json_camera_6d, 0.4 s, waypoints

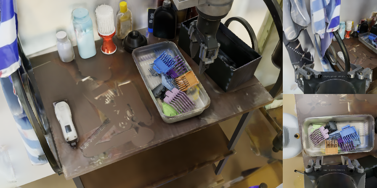R 142 -78 792, -3 56 83, -28 -80 53, 52. L -289 115 496, 3 -34 94, 100 7 -1, 102. Camera 703, 0 -59 -81
{"right": {"position": [0.142, -0.078, 0.792], "rotation": [-0.959, 0.219, -0.181, -0.283, -0.797, 0.534], "gripper": 0.052}, "left": {"position": [-0.289, 0.115, 0.496], "rotation": [0.062, -0.938, -0.340, 0.997, 0.070, -0.011], "gripper": 0.102}}

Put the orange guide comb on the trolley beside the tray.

{"right": {"position": [0.132, -0.061, 0.818], "rotation": [-0.955, 0.237, -0.181, -0.297, -0.789, 0.538], "gripper": 0.049}, "left": {"position": [-0.289, 0.115, 0.496], "rotation": [0.062, -0.938, -0.340, 0.997, 0.070, -0.011], "gripper": 0.102}}
